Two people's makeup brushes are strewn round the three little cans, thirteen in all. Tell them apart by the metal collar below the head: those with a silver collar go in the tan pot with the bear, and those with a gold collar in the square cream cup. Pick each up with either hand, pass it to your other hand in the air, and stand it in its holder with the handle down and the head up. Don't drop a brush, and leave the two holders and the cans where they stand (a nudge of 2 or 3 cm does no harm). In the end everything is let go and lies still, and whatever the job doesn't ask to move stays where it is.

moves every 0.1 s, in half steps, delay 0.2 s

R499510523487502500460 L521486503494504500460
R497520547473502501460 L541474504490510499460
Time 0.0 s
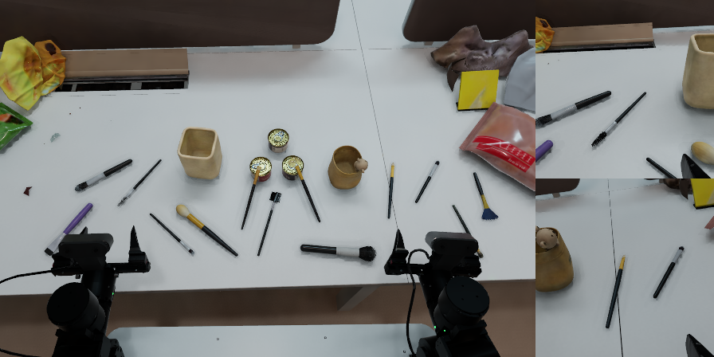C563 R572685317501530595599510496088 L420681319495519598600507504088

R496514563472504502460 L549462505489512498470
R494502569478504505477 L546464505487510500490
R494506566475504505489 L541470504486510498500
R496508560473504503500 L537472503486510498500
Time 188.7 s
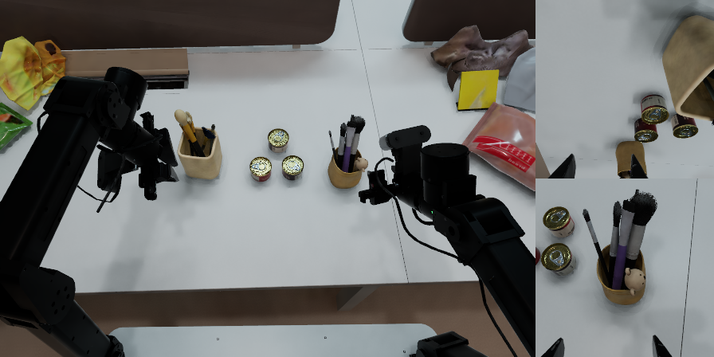C563 R551665340474568568596509527049 L454664340533594505484501599031

hold
hold
hold
hold
hold
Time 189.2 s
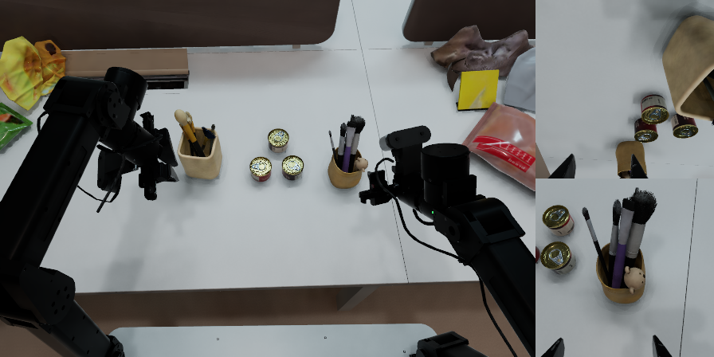C563 R551665340474568568596509527049 L454664340533594505484501599031

hold
hold
hold
hold
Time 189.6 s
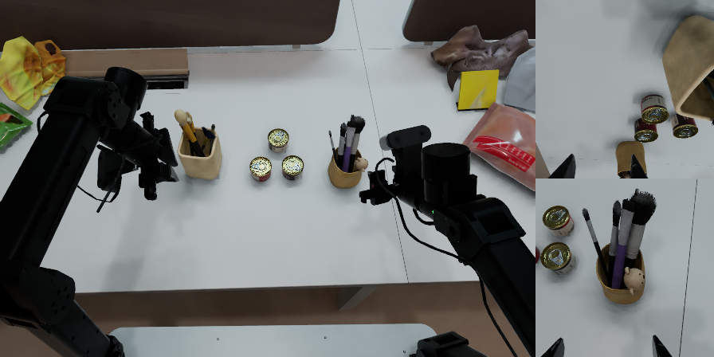C563 R551665340474568568596509527049 L454664340533594505484501599031

hold
hold
hold
hold
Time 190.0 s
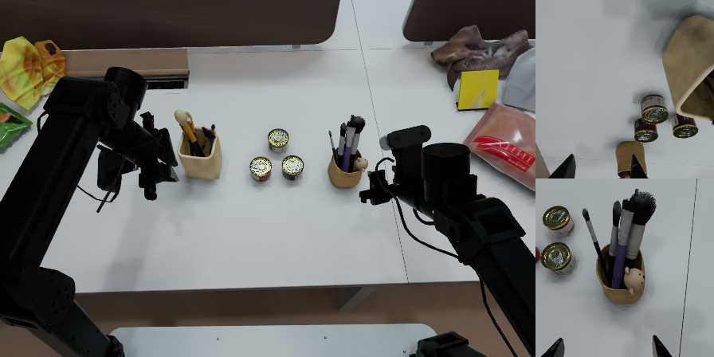C563 R551665340474568569596509527049 L454664340533594505484501599031

done
